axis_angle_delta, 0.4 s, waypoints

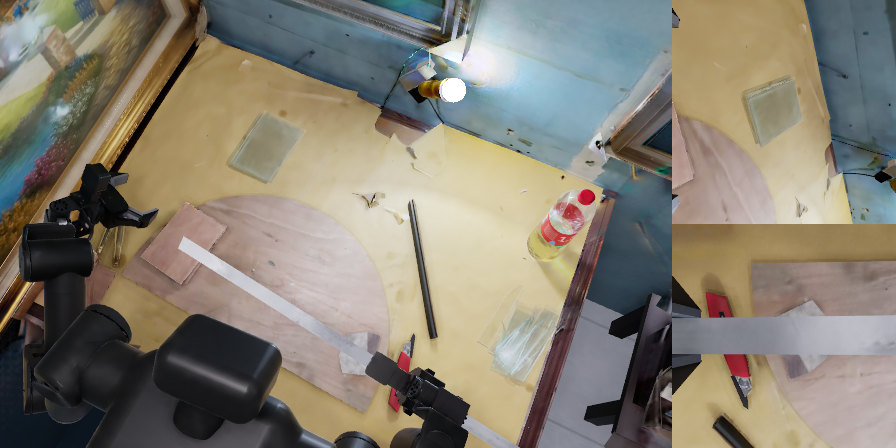R 220 -275 154, 17 20 -96, 98 -14 15, 28. L 363 420 198, 75 -33 -57, -41 -91 -1, 107. Camera 32 -194 1420, 33 15 -93, 41 -91 0

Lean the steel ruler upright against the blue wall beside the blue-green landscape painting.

right position: 11.3 -4.5 10.6; rotation: 0.65 -0.53 -0.54 19.0; gripper: 0.0
